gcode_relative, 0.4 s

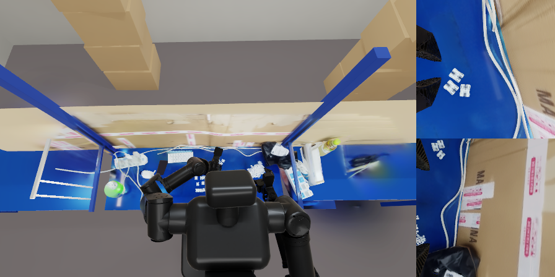R 263 -221 183, 80 13 -59, 15 -99 -1, 95. L 322 6 44, 34 -13 -93, -35 -94 0, 24. Camera 15 55 1390, 34 0 -94, -2 -100 -1

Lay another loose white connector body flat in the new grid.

T2 G91 G1 X10.4 Y-36.4 Z0.1 A0.2 B1.2 C-5.1 S24.9
